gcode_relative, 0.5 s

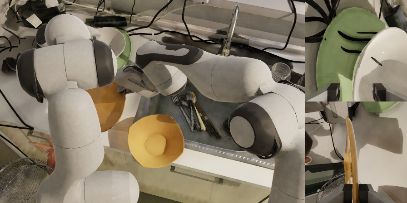R 400 295 351, -36 74 -57, 25 -51 -82, 8. L 564 490 276, 41 -27 -87, 74 -46 49, 39. Camera -144 44 1415, 44 11 -89, 25 -97 0

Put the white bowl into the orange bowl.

T1 G91 G1 X0.0 Y0.0 Z0.0 A0.0 B0.0 C0.0 S0.0
T2 G91 G1 X0.3 Y0.3 Z-0.1 A0.0 B0.0 C0.0 S39.6
